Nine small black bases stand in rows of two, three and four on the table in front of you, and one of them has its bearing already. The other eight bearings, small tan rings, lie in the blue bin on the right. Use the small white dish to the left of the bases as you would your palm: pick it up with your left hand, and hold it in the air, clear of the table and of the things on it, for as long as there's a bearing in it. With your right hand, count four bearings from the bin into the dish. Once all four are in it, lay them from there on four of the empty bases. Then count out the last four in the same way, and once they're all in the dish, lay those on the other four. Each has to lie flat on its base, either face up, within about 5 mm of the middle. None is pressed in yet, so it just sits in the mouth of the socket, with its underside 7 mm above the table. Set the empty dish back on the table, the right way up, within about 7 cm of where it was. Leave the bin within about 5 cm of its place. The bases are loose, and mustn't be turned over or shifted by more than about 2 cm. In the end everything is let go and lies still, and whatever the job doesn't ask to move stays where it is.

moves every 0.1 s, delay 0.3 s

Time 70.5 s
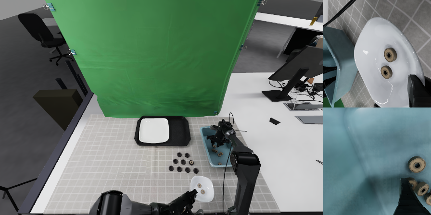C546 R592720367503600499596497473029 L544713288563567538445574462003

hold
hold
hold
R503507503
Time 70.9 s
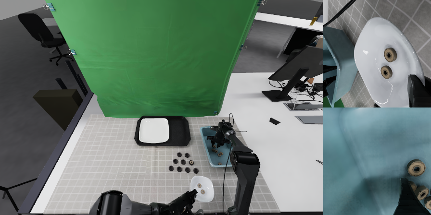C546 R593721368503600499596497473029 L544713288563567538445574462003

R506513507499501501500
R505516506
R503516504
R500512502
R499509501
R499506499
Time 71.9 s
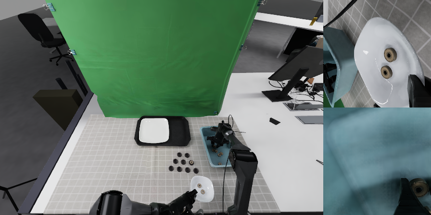C546 R595728370503600500596497472029 L544713288563567538445574462003

R498503496499500500480
R498502497499500500489
R499502497499500500489
R499502497499500500489
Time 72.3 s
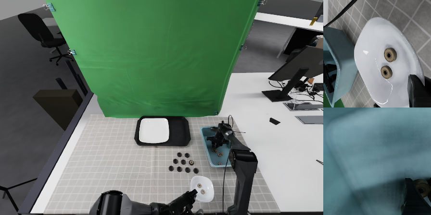C546 R594728370503600499596497472021 L544713288563567538445574462003

R499495497
R499488497
R496475494499505500490
R493462490500511500490
R486452481502515500490
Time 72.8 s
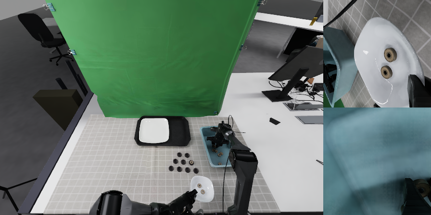C546 R594728370503600499596497472021 L544713288563567538445574462003

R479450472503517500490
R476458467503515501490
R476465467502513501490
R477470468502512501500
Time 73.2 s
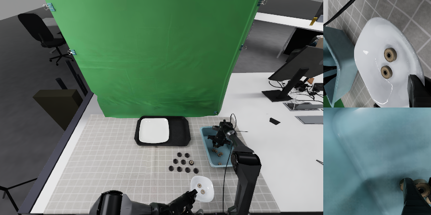C546 R592716364503600499591497459021 L544713288563567538445574462003

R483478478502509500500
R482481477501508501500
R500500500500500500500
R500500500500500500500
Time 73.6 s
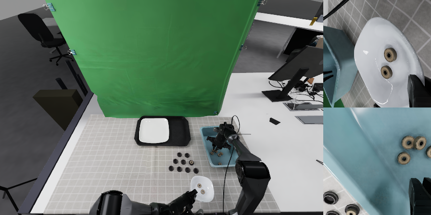C546 R585707354502600501585498447008 L544713288563567538445574462003

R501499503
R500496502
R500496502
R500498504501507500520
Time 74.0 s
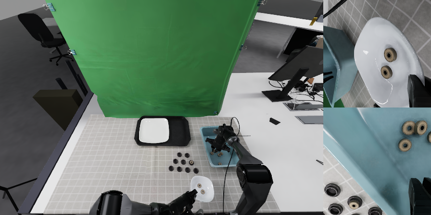C546 R583708351502600499584498446008 L544713288563567538445574462003

R500501506500514500520
R500506508500520500511
R499510510501522500500
R499511512502523499500
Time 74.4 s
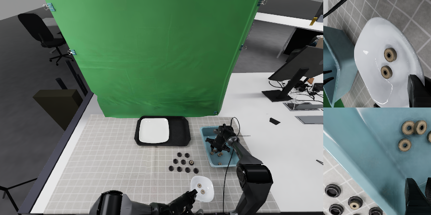C546 R584708351502600499581497441027 L544713288563567538445574462003

R499511512502523499500
R499511510501523499500
R499510509501522500500
R499509509501522499500
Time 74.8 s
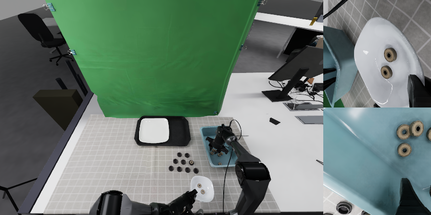C546 R584712353502600497563497423028 L544713288563567538445574462003

R499508508501522499500
R499506508501522499500
R500505508501522499500
R500502506501515499500
